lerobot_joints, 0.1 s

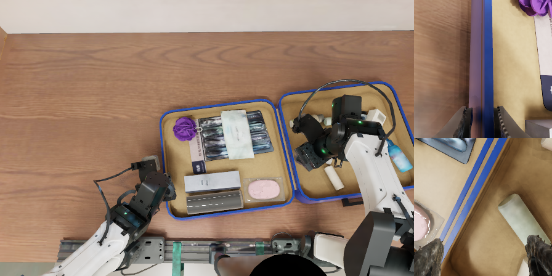R joints -7 84 55 -55 -13 -42, 265 -247 114, 13 19 -97, 58 -81 -8, 64. L joints -35 50 7 -7 -12 -44, 206 160 44, 64 -16 -75, 13 -94 31, 15. Camera 18 16 914, 34 2 -94, 1 -100 -2
{"right_j1.pos": -7.0, "right_j2.pos": 84.1, "right_j3.pos": 55.5, "right_j4.pos": -55.4, "right_j5.pos": -12.6, "right_j6.pos": -42.2, "right_grip.pos": 68, "left_j1.pos": -34.6, "left_j2.pos": 50.1, "left_j3.pos": 7.1, "left_j4.pos": -7.4, "left_j5.pos": -12.3, "left_j6.pos": -43.6, "left_grip.pos": 16}

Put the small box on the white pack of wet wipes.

{"right_j1.pos": -14.1, "right_j2.pos": 86.9, "right_j3.pos": 59.3, "right_j4.pos": -54.7, "right_j5.pos": -15.2, "right_j6.pos": -40.7, "right_grip.pos": 68, "left_j1.pos": -34.6, "left_j2.pos": 50.1, "left_j3.pos": 7.1, "left_j4.pos": -7.4, "left_j5.pos": -12.3, "left_j6.pos": -43.6, "left_grip.pos": 8}
